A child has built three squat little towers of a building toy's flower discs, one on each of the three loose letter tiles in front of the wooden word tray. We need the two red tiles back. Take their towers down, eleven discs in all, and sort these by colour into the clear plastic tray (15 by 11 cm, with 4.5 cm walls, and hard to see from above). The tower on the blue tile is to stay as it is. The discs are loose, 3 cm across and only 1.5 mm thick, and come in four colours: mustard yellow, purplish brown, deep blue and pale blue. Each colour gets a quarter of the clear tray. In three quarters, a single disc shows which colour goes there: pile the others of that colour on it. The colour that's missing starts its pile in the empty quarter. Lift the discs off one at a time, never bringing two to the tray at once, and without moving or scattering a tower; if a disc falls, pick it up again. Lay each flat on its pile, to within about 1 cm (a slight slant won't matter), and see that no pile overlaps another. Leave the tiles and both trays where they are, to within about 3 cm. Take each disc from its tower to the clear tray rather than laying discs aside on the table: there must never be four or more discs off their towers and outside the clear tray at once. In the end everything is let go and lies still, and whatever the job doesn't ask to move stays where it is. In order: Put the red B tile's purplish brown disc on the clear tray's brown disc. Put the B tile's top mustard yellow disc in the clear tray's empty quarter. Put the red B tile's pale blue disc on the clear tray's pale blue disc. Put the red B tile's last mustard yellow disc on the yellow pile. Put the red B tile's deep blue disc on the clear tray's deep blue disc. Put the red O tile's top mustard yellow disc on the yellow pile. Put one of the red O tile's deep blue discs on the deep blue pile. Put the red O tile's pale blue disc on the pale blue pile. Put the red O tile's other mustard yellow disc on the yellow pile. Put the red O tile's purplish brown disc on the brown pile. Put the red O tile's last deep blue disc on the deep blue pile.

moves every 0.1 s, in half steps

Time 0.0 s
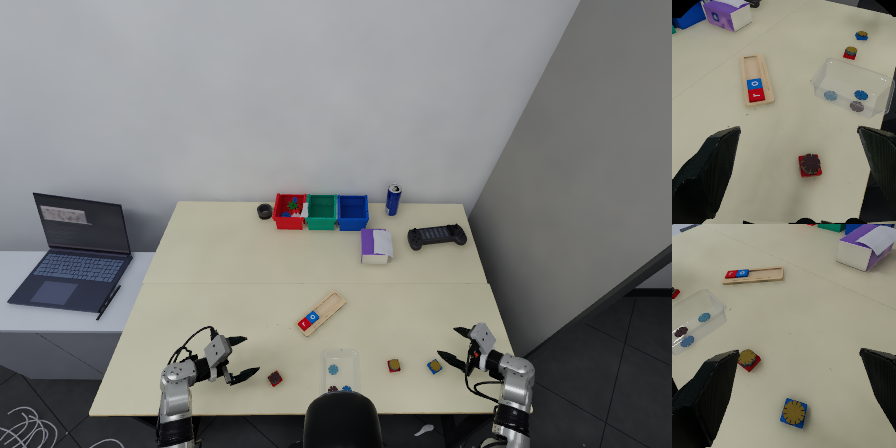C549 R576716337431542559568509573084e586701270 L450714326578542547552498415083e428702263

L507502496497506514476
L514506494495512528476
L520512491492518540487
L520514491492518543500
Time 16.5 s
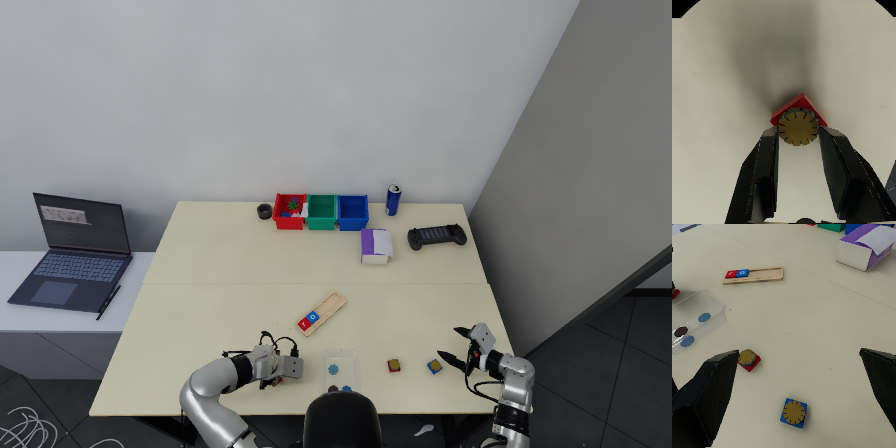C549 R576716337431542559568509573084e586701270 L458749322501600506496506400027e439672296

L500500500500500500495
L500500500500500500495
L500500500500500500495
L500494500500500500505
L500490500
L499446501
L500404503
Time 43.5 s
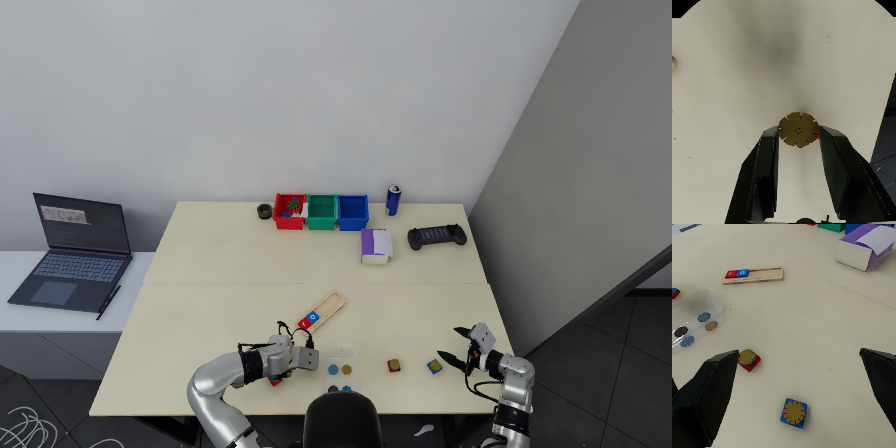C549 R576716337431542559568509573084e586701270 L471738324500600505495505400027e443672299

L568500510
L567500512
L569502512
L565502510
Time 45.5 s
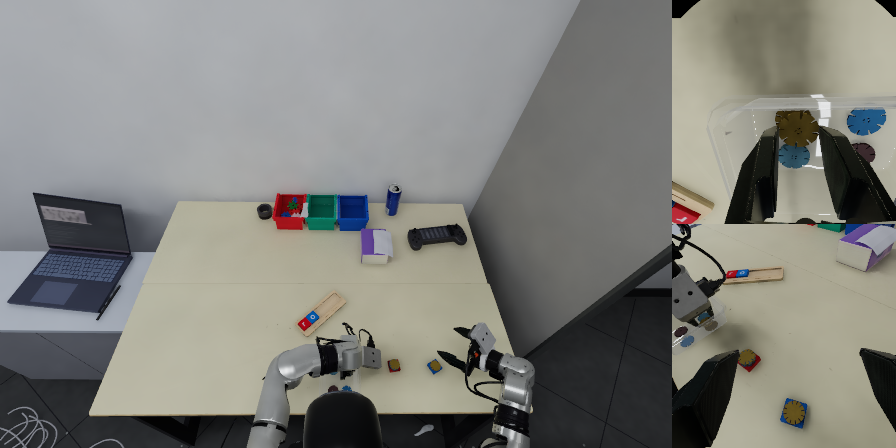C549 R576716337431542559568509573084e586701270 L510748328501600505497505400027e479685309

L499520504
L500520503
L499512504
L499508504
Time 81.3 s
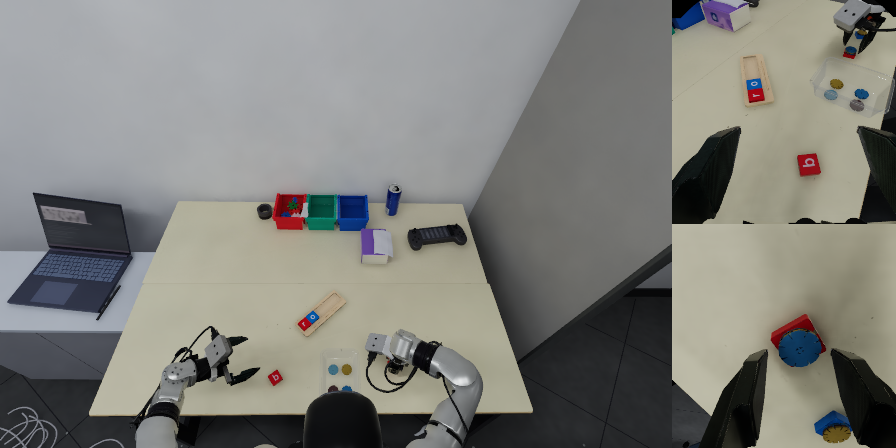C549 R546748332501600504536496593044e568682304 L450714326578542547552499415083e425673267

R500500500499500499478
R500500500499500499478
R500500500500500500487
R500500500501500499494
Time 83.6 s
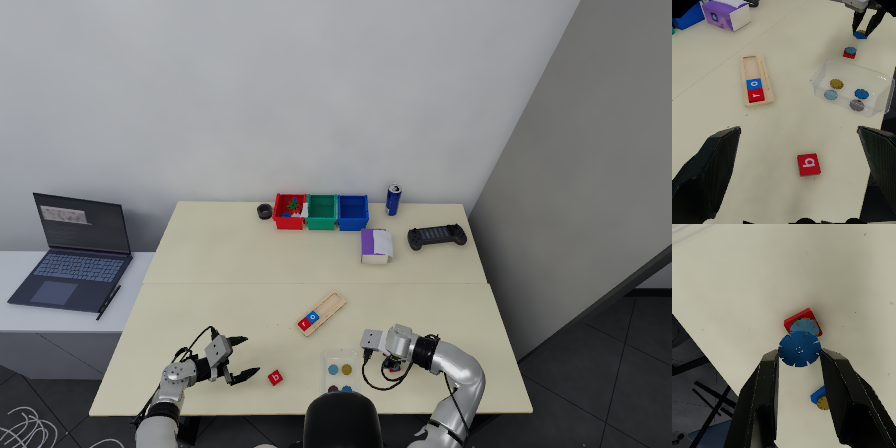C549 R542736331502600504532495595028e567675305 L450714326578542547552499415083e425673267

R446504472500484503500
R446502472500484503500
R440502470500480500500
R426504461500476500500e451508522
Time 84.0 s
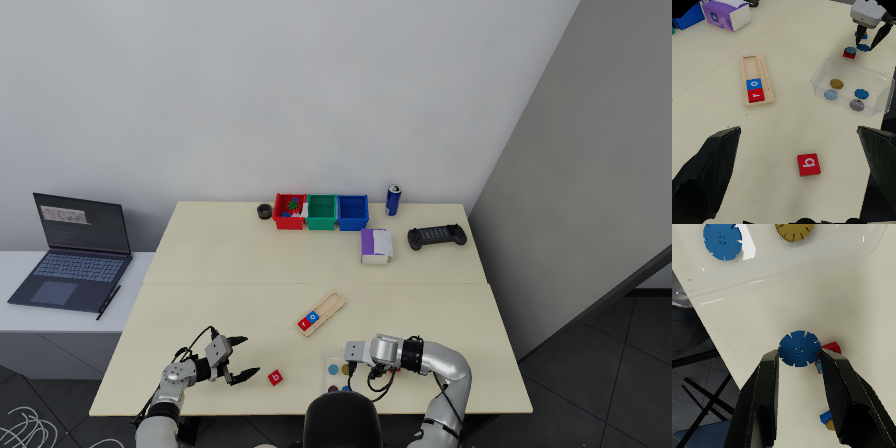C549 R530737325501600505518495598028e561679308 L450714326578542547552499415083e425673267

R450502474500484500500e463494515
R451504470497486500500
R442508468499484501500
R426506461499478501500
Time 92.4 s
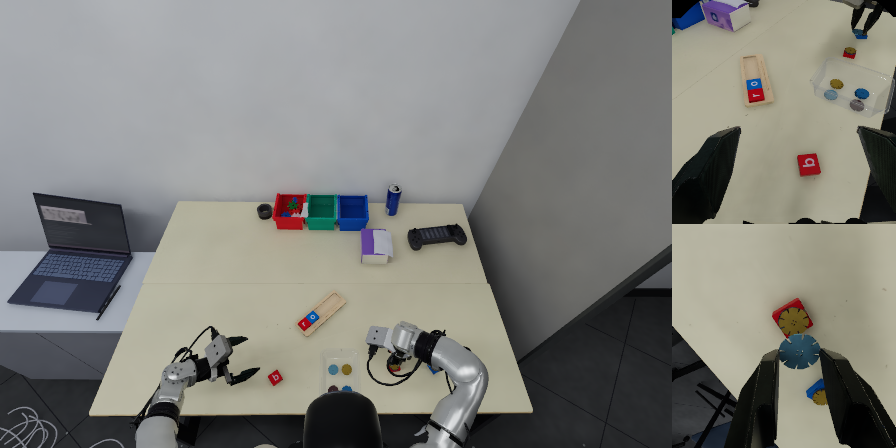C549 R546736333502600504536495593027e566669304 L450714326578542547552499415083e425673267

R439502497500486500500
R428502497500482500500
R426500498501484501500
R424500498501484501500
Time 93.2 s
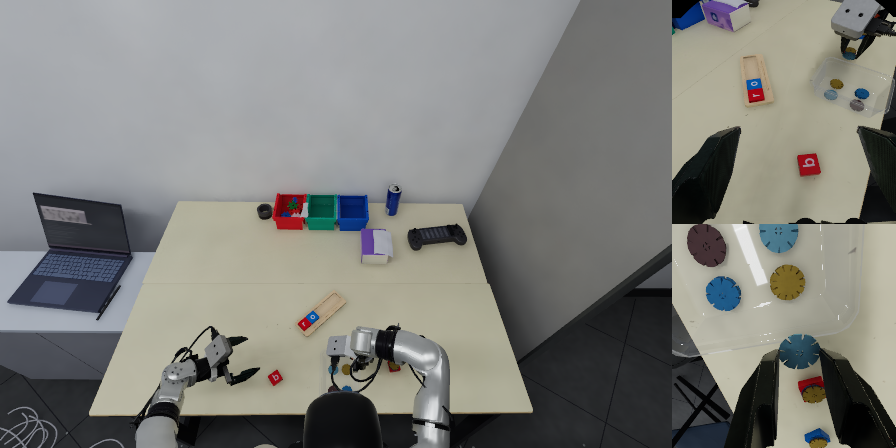C549 R519738330501600503513496599027e547672311 L450714326578542547552499415083e425673267

R426500501501484501500
R424500501501484501500
R428500505504482501500
R446508506504490501500
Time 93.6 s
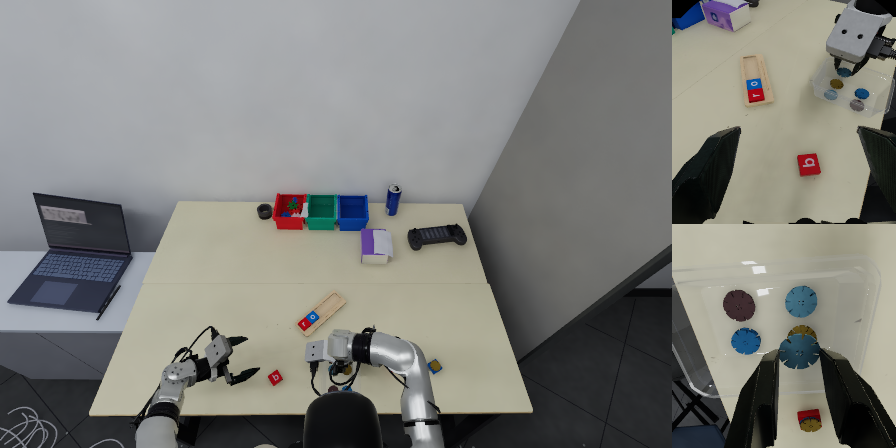C549 R507739328500600502503498600027e536673311 L450714326578542547552499415083e425673267

R465514510
R480526509
R493534507
R500534508
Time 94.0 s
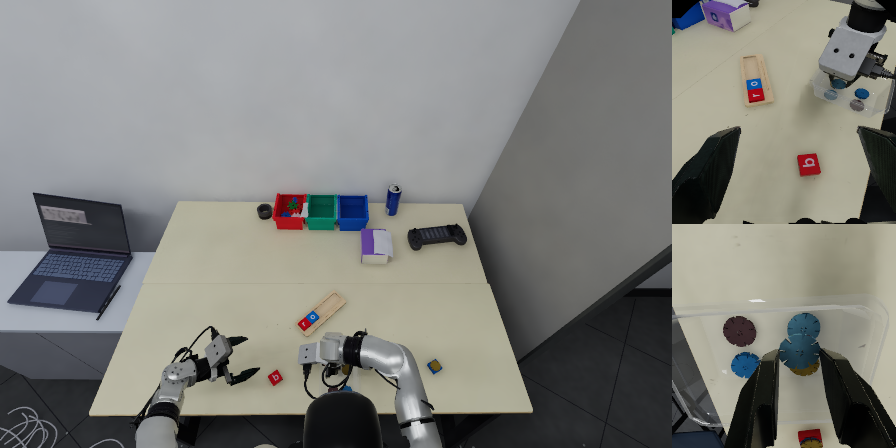C549 R502743328499600502502498600027e532677311 L450714326578542547552499415083e425673267

R502528510
R502524510e497526500
R502520510e500524500
R499516507
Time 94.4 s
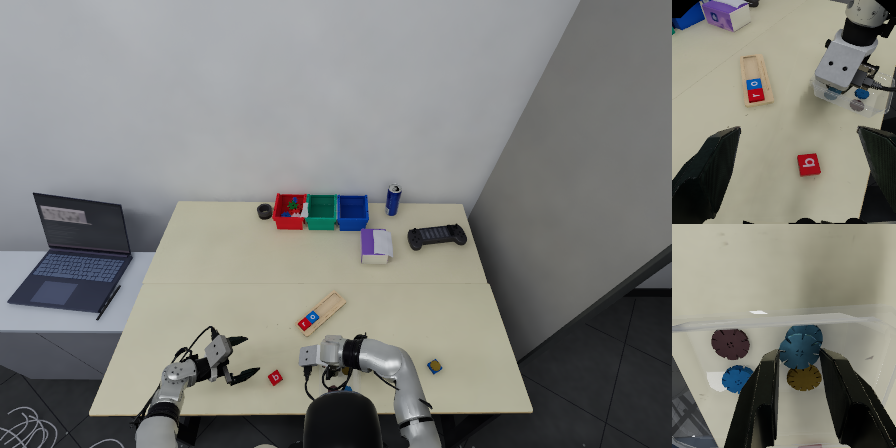C549 R502748329499600503502497600027e531681311 L450714326578542547552499415083e425673267

R499514507
R500516506
R500512506
R500508506
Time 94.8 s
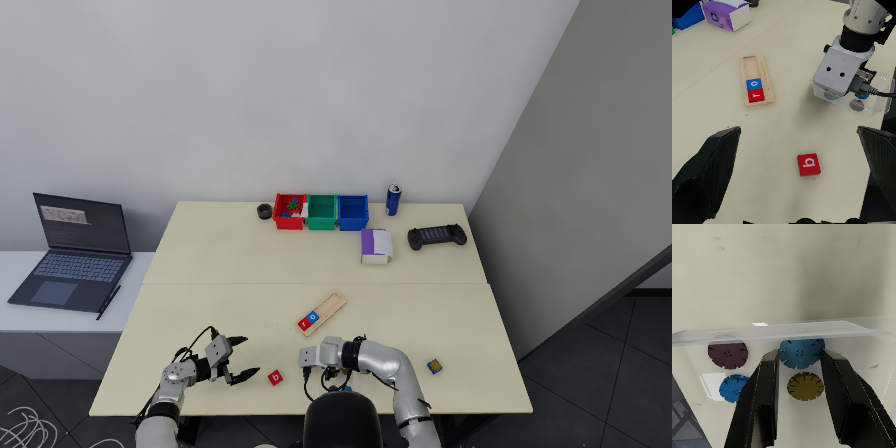C549 R501750329499600503503497600027e531683310 L450714326578542547552499415083e425673267

R503504506
R501504504
R503502506
R503502506
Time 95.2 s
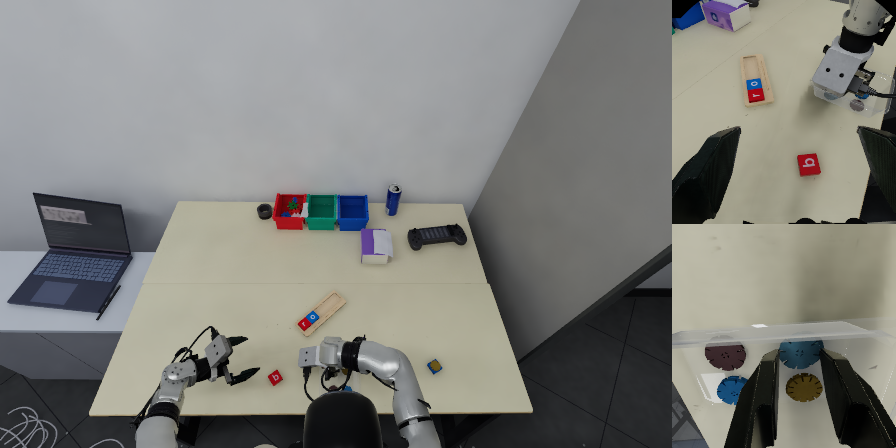C549 R501750329499600503502497600027e531683310 L450714326578542547552499415083e425673267

R503502503
hold
hold
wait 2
R500500500500500500514
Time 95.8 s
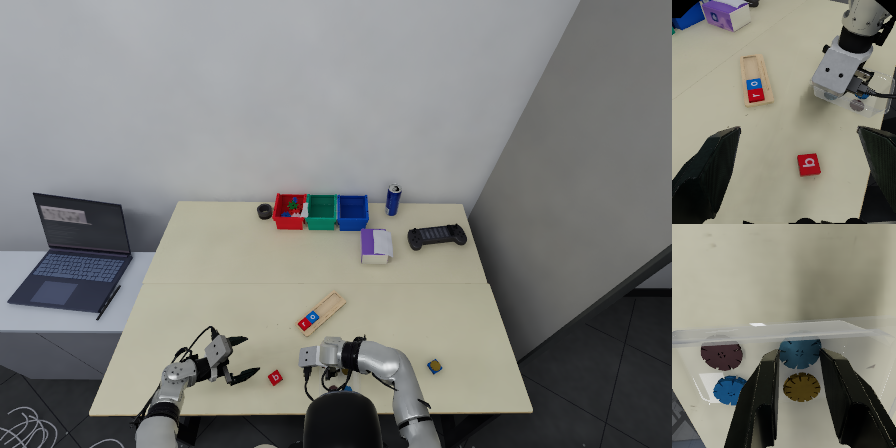C549 R502750330500600504502496600029e531683310 L450714326578542547552499415083e425673267

R500500500500500500509
hold
hold
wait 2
R500468500
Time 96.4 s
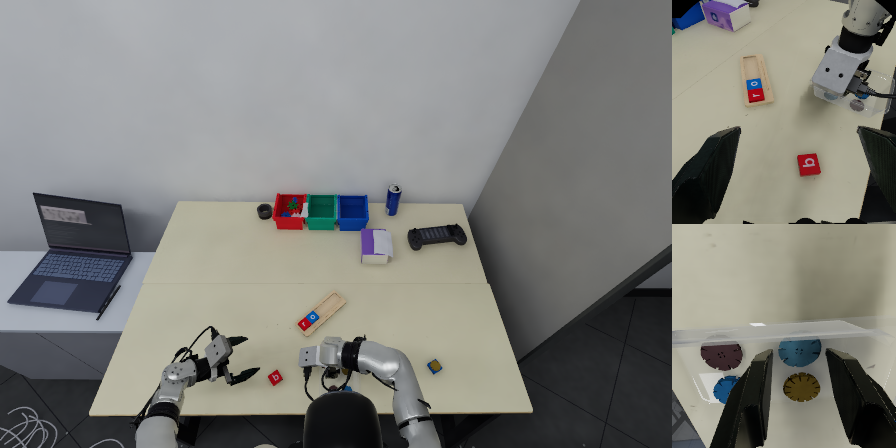C549 R502750330500600504502496600037e531683310 L450714326578542547552499415083e425673267

R500438500
R511428497499508499508
R525438494497516500508
R551466494496522501505
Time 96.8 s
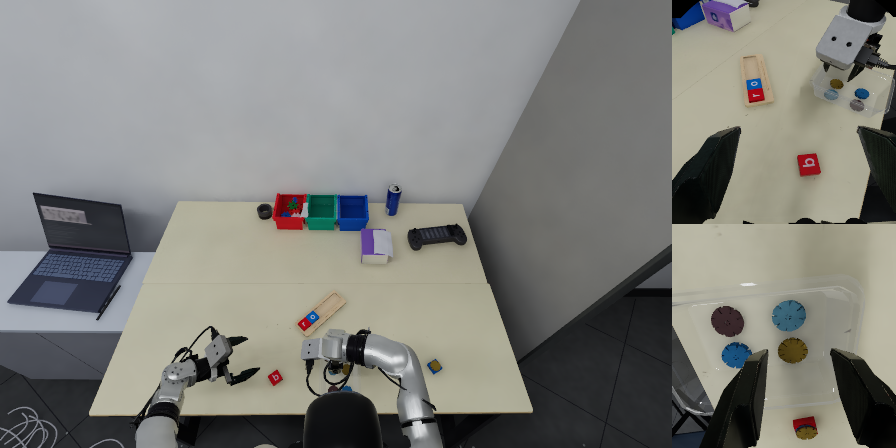C549 R505739331501600506507494600044e535676311 L450714326578542547552499415083e425673267

R568482499497522503500
R572496498496520501500
R572498498497518500500
R574500499499518501500
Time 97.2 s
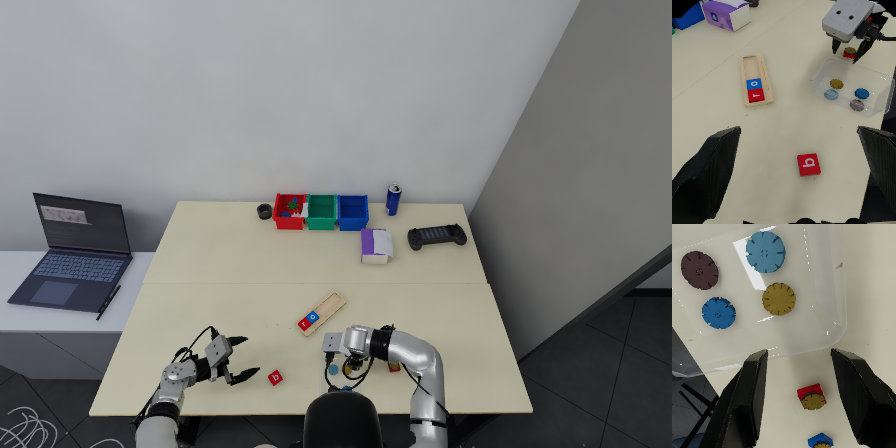C549 R520738332501600505521495598044e547675311 L450714326578542547552499415083e425673267

R574498499499518501500
R572498500499518501500
R572500500499518501500
R574502502499518501500
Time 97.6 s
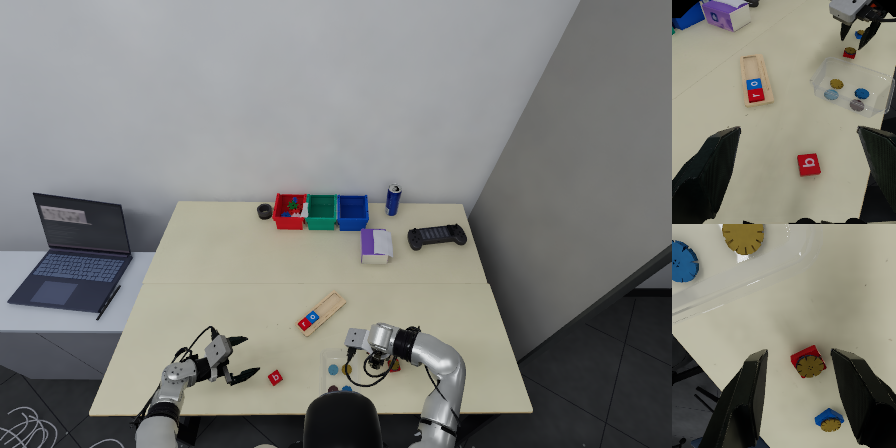C549 R534738333502600505534495594044e558674309 L450714326578542547552499415083e425673267

R568510502499510501500
R558514503
R538514504
R520520503
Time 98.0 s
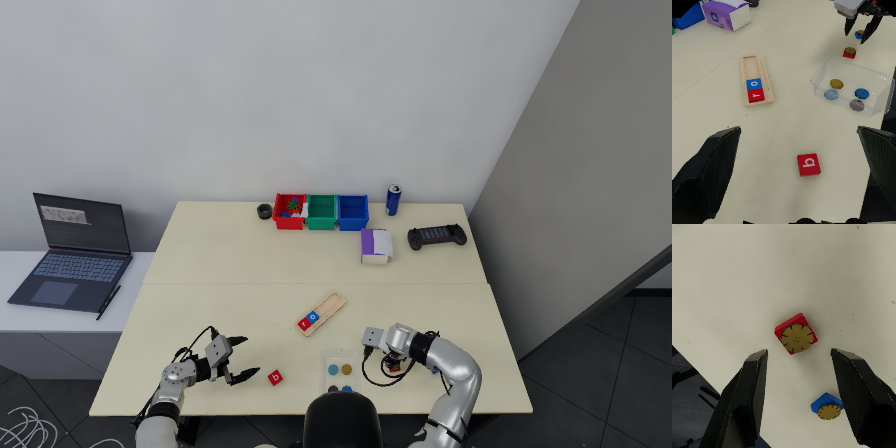C549 R544740333502600504537495593044e565674306 L450714326578542547552499415083e425673267

R510526501
R507528501
R506524506
R506518506
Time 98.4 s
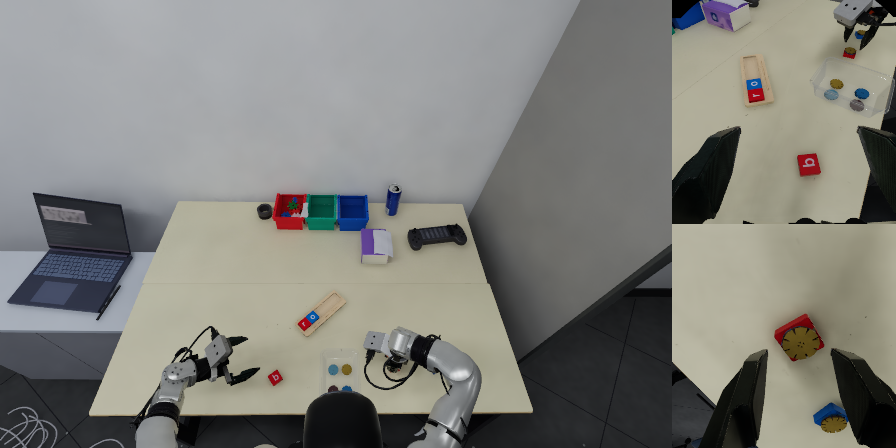C549 R545745332502600503536497593044e565677305 L450714326578542547552499415083e425673267

R504516504
R503514503
R504516504
R501514504
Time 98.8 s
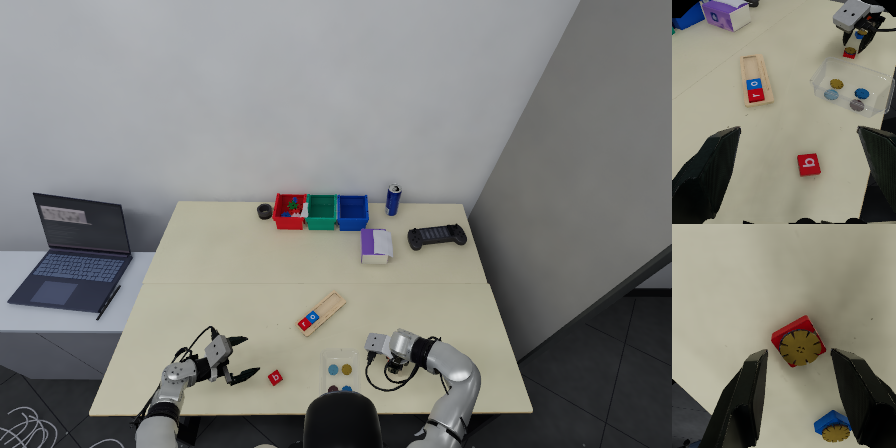C549 R546748332501600503536496593044e566678305 L450714326578542547552499415083e425673267

R501508504
R499502504
R499500501
hold
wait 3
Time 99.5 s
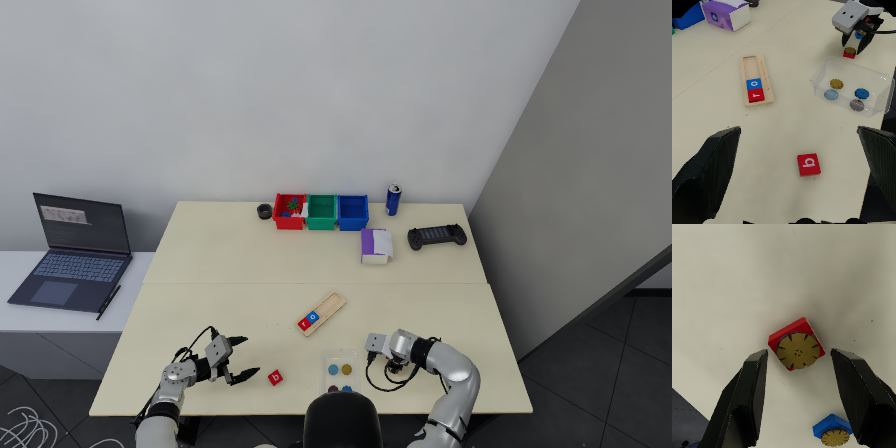C549 R546749333501600504536496593044e566679306 L450714326578542547552499415083e425673267

R499500501500500500478
R499500501500500500478
R499500501500500500487
R499500501500500500495
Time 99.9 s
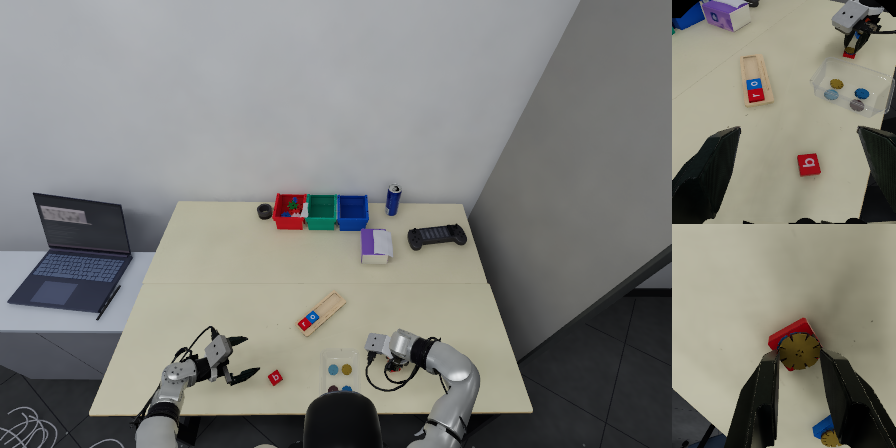C549 R546749333501600504536496593027e565679306 L450714326578542547552499415083e425673267

R499500501500500500495
R500500500500500500495
R500494500500500500505
R500490500
R500446500
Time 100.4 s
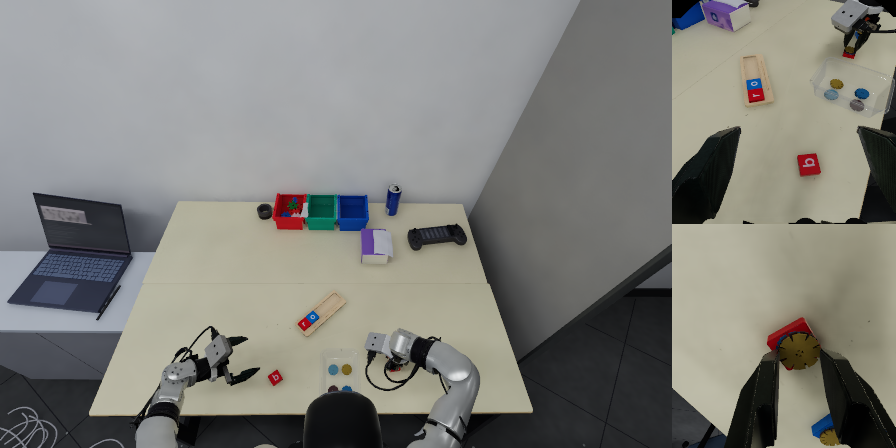C549 R546747333502600504536495593027e565678305 L450714326578542547552499415083e425673267

R500402500
R499422496
R500470489
R500500489
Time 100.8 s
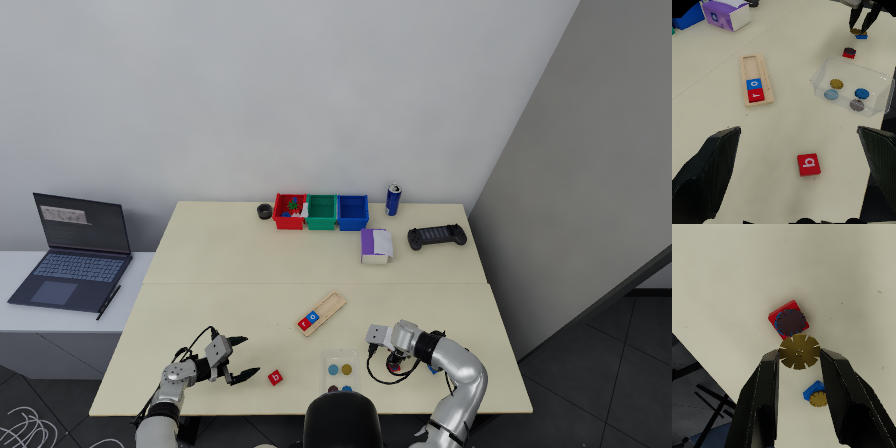C549 R546736334502600505535495593027e566671304 L450714326578542547552499415083e425673267

R500500494
hold
hold
hold
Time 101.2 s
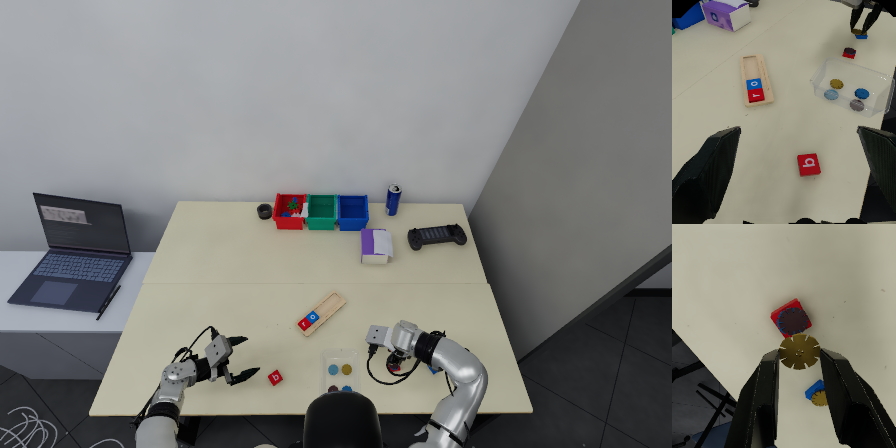C549 R546736333502600504536496593027e566671304 L450714326578542547552499415083e425673267

hold
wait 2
R470502499500490500500
R441504495500480500500
R425504494501476501500
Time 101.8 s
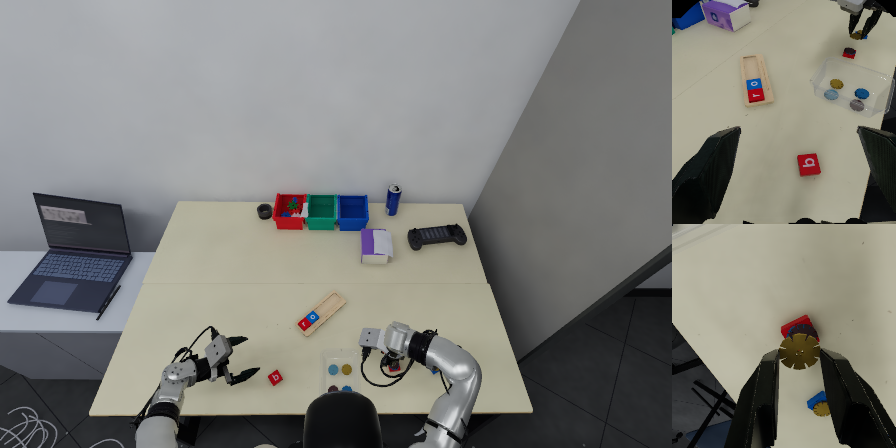C549 R540737332501600503529497596027e563672306 L450714326578542547552499415083e425673267

R422502494501476501500
R421502493503476500500
R422502494503476500500
R425500497503478500500
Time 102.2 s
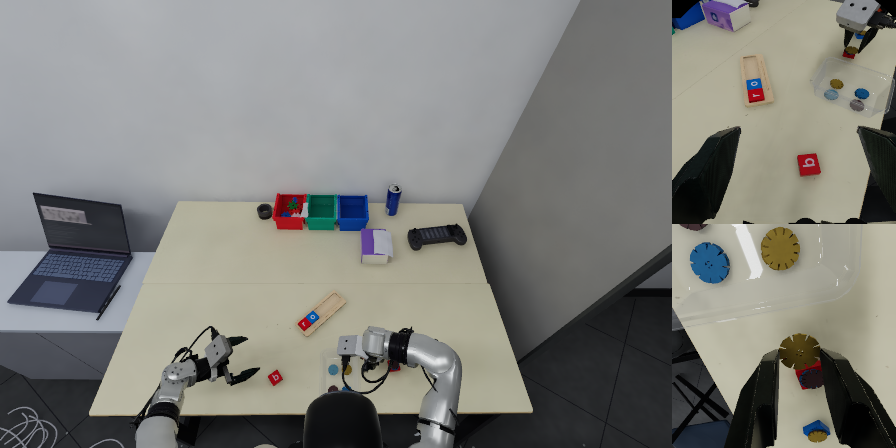C549 R526738330501600504513496599027e554673310 L450714326578542547552499415083e425673267

R422500497501476501500
R424500498501478501500
R442508502503486500500
R459514505503494500500
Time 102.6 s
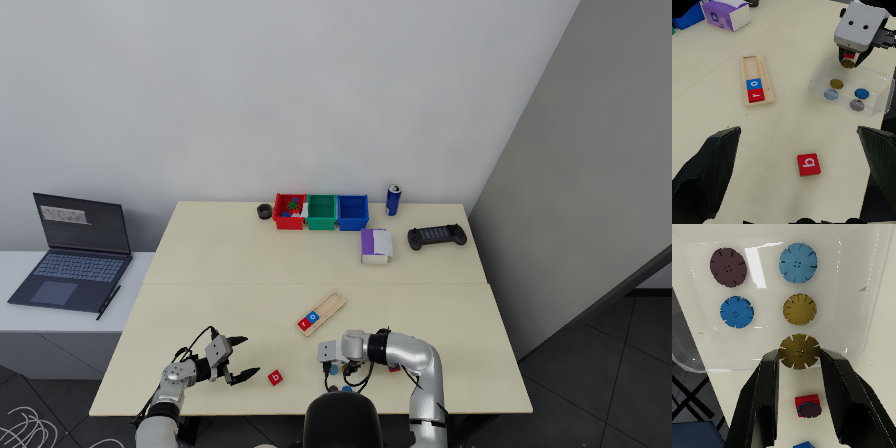C549 R514739329500600503502497600027e544675312 L450714326578542547552499415083e425673267

R480526506
R492534506
R496534507
R497528506
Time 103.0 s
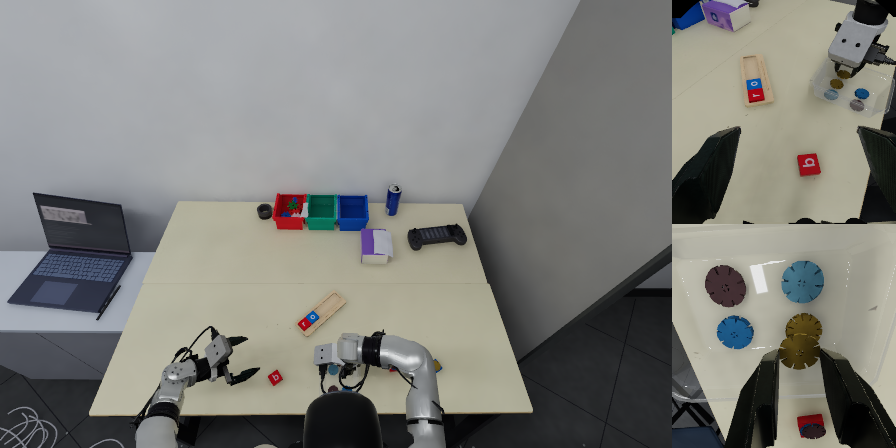C549 R512745329500600503502497600027e542678312 L450714326578542547552499415083e425673267

R499522507
R499520507
R497518506
R500518506
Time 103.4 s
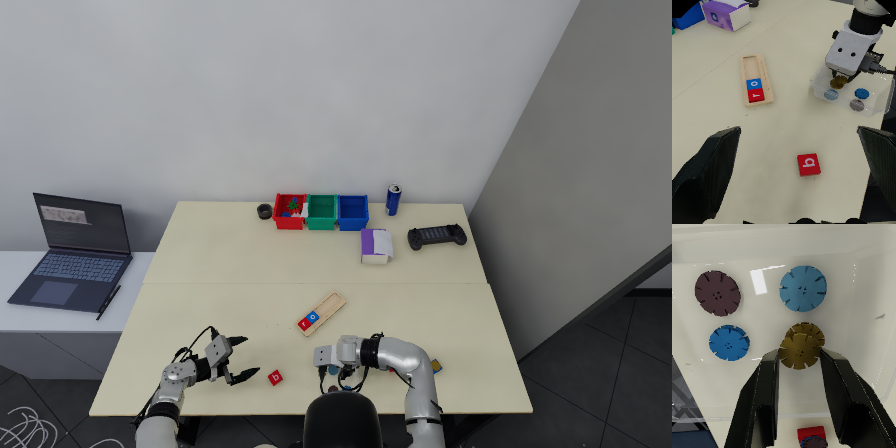C549 R511748329500600503502497600027e541681312 L450714326578542547552499415083e425673267

R500518506
R500514506
R499508504
R500504503
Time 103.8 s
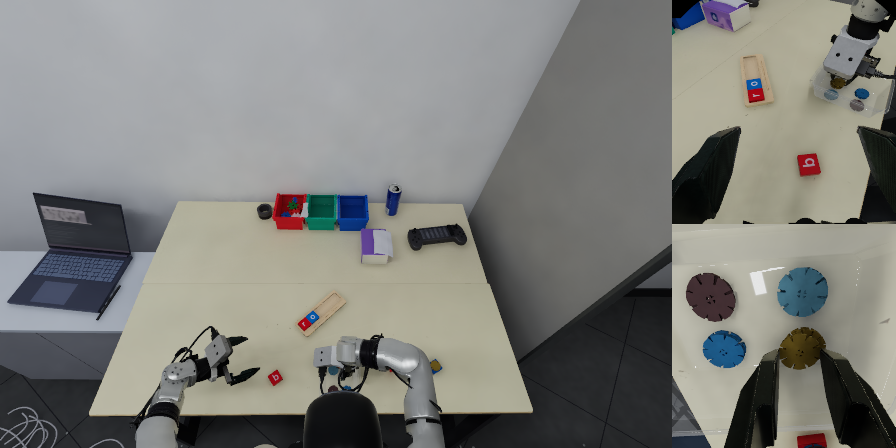C549 R511750329500600503502497600027e541682312 L450714326578542547552499415083e425673267

hold
hold
hold
hold
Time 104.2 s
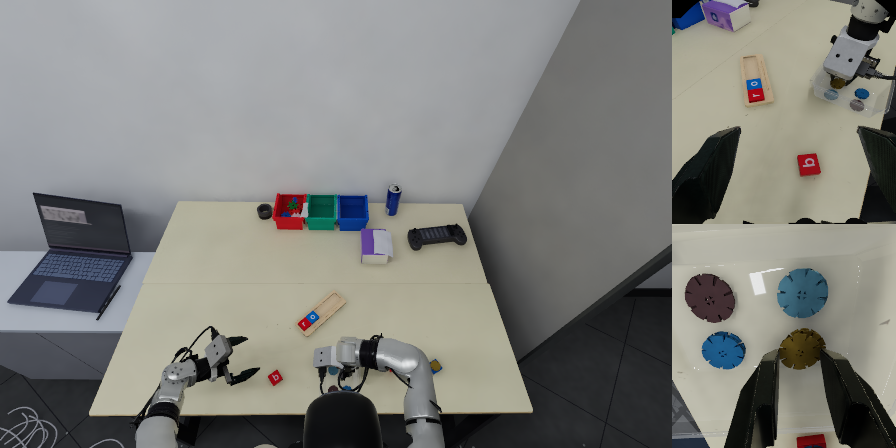C549 R511750329500600504502496600027e541682312 L450714326578542547552499415083e425673267

hold
hold
hold
R500500500500500500514
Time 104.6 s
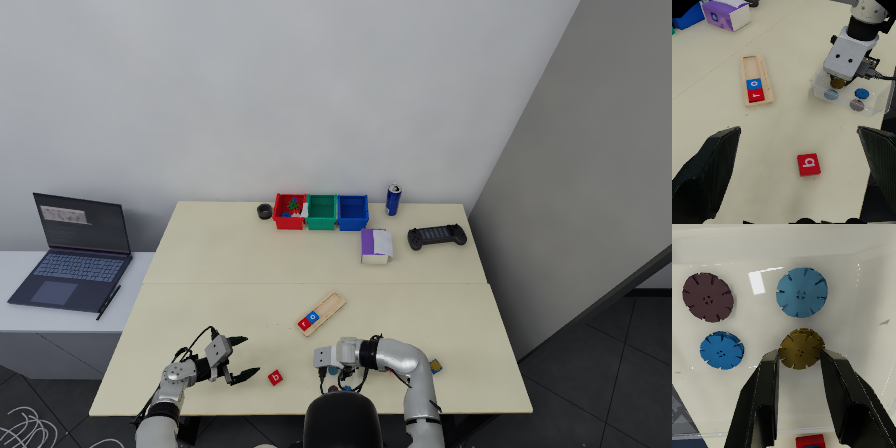C549 R511750329500600504501496600029e541682312 L450714326578542547552499415083e425673267

R500500500500500500509
hold
hold
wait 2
R500470500
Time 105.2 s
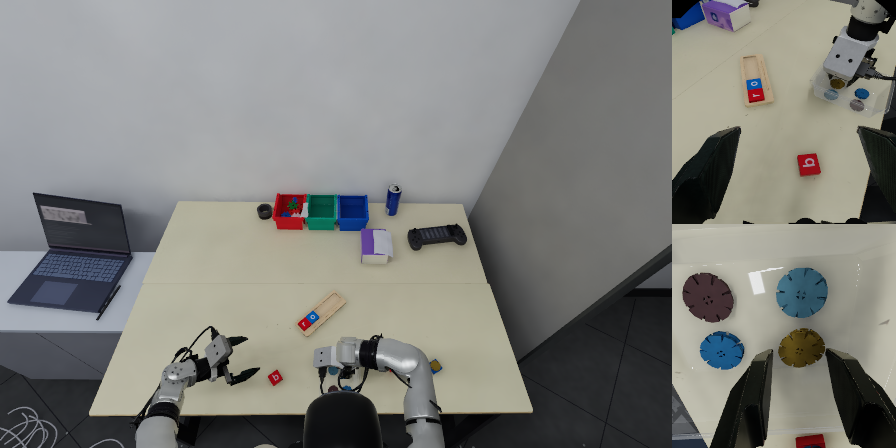C549 R511750329500600504501496600037e541682312 L450714326578542547552499415083e425673267

R500440500
R514428500500510500508
R527438495496518501508
R552464498496526501505
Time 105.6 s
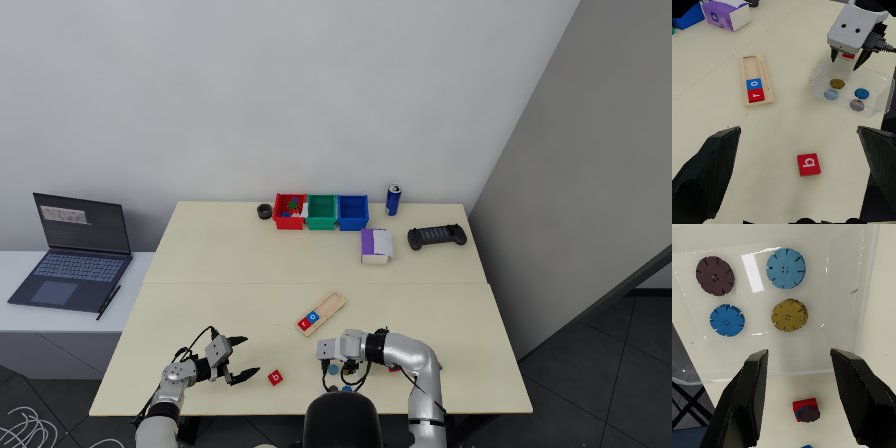C549 R514740331500600505506495600043e544676312 L450714326578542547552499415083e425673267

R567482503499528501500
R576496505499528501500
R551498499497518500500
R550500501499518501500
